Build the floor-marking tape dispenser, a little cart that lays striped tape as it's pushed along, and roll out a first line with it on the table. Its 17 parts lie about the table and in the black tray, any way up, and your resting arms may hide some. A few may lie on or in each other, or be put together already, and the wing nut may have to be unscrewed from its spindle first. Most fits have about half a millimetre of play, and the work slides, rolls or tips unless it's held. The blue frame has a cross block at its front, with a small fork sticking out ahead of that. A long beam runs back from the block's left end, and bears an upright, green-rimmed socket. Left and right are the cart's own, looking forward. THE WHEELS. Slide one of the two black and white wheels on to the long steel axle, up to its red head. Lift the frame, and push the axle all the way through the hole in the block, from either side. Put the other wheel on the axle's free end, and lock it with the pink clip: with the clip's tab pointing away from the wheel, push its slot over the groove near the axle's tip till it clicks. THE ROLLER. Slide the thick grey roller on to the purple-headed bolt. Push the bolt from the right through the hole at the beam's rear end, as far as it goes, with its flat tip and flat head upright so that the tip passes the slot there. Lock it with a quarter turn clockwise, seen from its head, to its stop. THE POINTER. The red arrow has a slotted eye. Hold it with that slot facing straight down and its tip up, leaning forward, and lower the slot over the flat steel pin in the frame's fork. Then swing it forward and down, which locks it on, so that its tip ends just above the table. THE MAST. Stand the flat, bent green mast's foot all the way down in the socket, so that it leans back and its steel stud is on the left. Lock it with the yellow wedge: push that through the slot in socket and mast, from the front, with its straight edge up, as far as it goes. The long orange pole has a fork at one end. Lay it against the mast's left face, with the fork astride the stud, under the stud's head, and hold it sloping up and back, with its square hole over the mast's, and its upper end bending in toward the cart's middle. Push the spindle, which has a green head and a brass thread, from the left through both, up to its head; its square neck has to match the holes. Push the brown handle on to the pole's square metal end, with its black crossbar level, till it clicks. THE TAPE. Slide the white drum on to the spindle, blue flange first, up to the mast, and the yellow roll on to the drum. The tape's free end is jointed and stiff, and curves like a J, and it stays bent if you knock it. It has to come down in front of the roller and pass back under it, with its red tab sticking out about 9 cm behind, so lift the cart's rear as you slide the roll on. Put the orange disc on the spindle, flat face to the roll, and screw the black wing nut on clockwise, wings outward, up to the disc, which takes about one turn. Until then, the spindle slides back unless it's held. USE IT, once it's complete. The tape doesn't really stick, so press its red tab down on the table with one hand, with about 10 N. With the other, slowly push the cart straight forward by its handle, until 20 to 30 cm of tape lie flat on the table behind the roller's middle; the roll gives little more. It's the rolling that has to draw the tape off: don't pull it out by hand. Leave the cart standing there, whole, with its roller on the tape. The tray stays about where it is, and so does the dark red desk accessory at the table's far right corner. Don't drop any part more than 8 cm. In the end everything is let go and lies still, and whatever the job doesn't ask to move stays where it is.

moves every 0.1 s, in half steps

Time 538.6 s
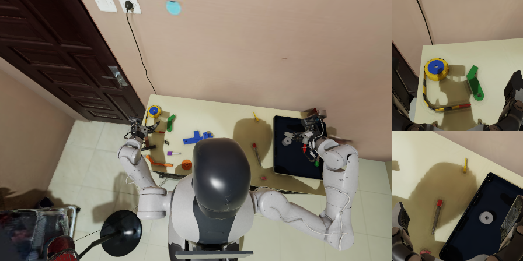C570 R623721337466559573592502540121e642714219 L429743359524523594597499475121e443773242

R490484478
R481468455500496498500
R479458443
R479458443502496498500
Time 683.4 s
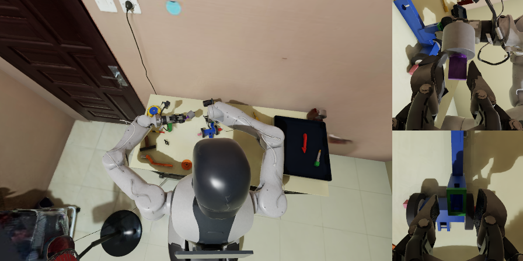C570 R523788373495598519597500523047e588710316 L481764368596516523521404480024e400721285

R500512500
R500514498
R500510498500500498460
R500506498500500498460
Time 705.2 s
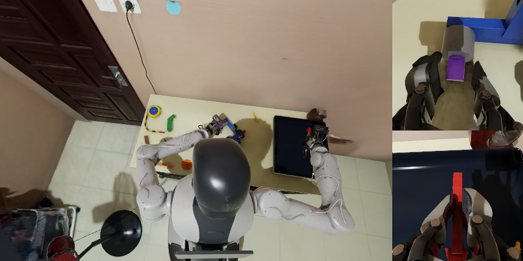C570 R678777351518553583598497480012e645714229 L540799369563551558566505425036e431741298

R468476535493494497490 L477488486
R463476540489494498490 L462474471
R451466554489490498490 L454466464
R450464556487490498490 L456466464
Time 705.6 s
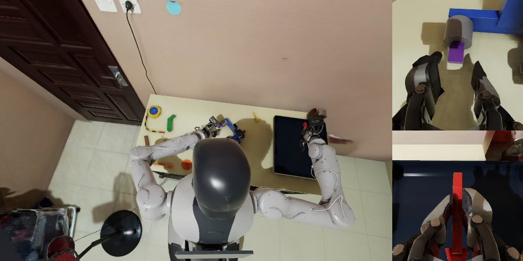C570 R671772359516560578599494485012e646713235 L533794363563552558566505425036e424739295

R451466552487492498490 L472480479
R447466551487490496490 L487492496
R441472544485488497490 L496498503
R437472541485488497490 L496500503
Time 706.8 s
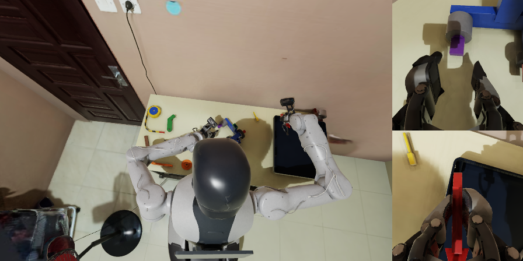C570 R632763371506587550598486513012e645706263 L531792361563552558566505425036e420738294

R423492503479486496490
R425494500479486496490
R423494501479486496490
R425494500479486496490
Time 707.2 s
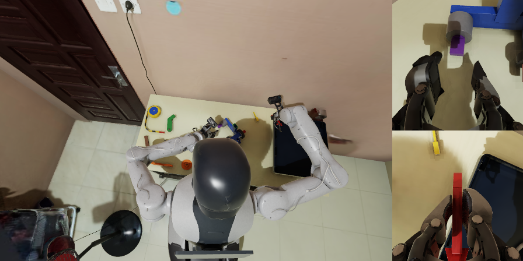C570 R618763370504593536596487524012e641702274 L531792361563552558566505425036e420738294

R425494500479486496490
R425496500479486496490e465462560
R424498496479486496490e460460559
R429496493478488494490
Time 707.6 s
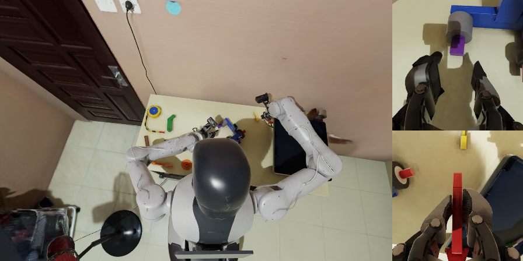C570 R603762369503598521593489534012e634696285 L531792361563552558566505425036e420738294

R430500487478488494490
R431508481479486496490
R433516470479488496490
R438520463481488496490e461468532
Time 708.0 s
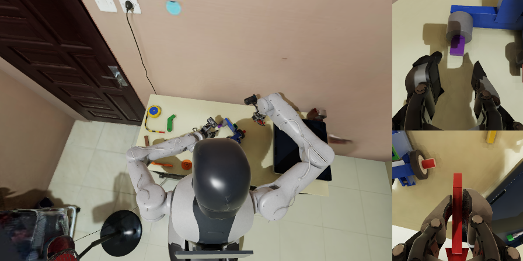C570 R589764364504600507590493543012e627693293 L531792361563552558566505425036e420738294

R443522456483488495490e466462523
R453518456484490493490
R454522452485492497490
R455528446485492497490
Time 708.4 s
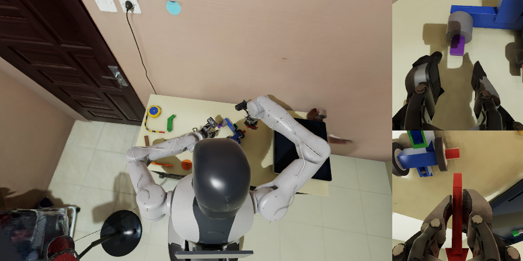C570 R579768356507600497587495549012e622688297 L531792361563552558566505425036e420738294

R458532441485490497490e476476513
R458530441485490497490e472470514
R482514469493494495490
R481514473493496497490
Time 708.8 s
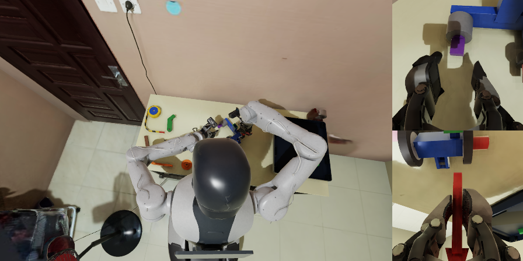C570 R573772346509599489584498554012e618685299 L531792361563552558566505425036e420738294

R478518470492496500490
R475522466492494500490e474478511
R484514479494498499490e475472507
R498512492
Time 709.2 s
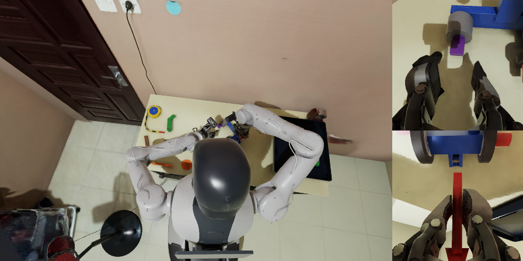C570 R569776341509598485583500555012e614682301 L531792361563552558566505425036e420738294

R500518498
R499522494
R499522494e485490507
R499518494e483486505
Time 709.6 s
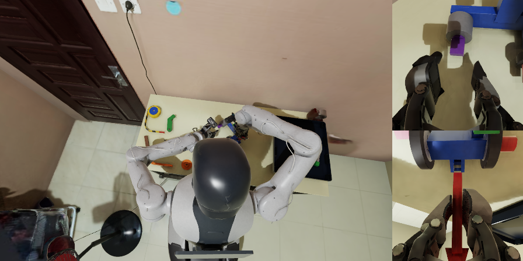C570 R568779341509598485583501555012e613682302 L531792361563552558566505425036e420738294

R502510498
R500510498
R499512496498498500490
R499514494
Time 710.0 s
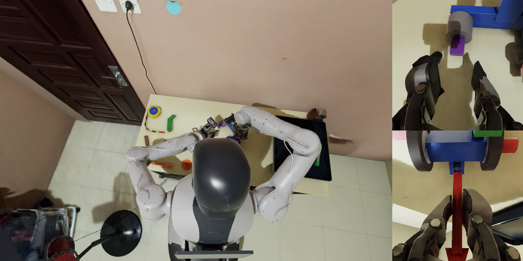C570 R568781341510598485583500556012e611681302 L531792361563552558566505425036e420738294

R499510496e489492504
R500506498e488490502
hold
hold
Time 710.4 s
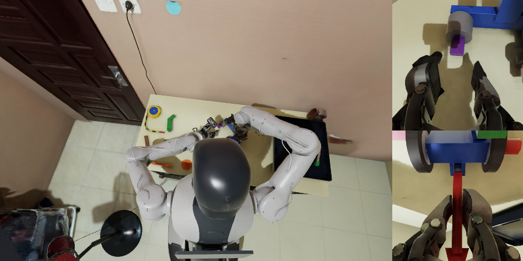C570 R568782340510598484583501556012e610680303 L531792361563552558566505425036e420738294

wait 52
R500504500
R498508502
R498510500
R498514498
R500514498
